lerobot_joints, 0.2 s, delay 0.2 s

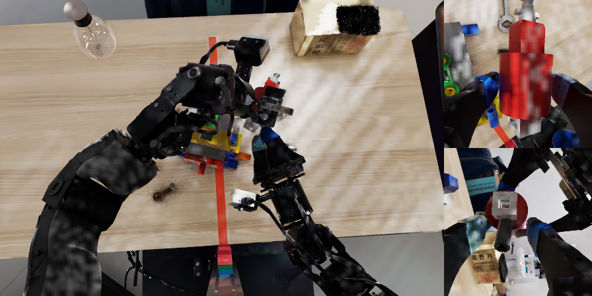R joints -17 30 -31 103 -66 -22 -13, 294 -79 216, 95 32 2, 4 -18 98, 38. L joints -59 -7 59 71 -69 27 69, 352 -85 211, 18 -48 -86, -42 -83 38, 50. Camera 154 1 750, 22 -2 -98, -5 -100 1
{"right_j1.pos": -16.9, "right_j2.pos": 29.5, "right_j3.pos": -30.7, "right_j4.pos": 103.5, "right_j5.pos": -66.2, "right_j6.pos": -22.0, "right_j7.pos": -12.9, "right_grip.pos": 41, "left_j1.pos": -59.0, "left_j2.pos": -6.6, "left_j3.pos": 58.9, "left_j4.pos": 71.1, "left_j5.pos": -69.0, "left_j6.pos": 26.9, "left_j7.pos": 69.3, "left_grip.pos": 53}

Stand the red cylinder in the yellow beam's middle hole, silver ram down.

{"right_j1.pos": -13.3, "right_j2.pos": 28.1, "right_j3.pos": -31.3, "right_j4.pos": 102.0, "right_j5.pos": -65.0, "right_j6.pos": -19.2, "right_j7.pos": -12.0, "right_grip.pos": 40, "left_j1.pos": -59.0, "left_j2.pos": -6.6, "left_j3.pos": 58.9, "left_j4.pos": 71.1, "left_j5.pos": -69.0, "left_j6.pos": 26.9, "left_j7.pos": 69.3, "left_grip.pos": 9}
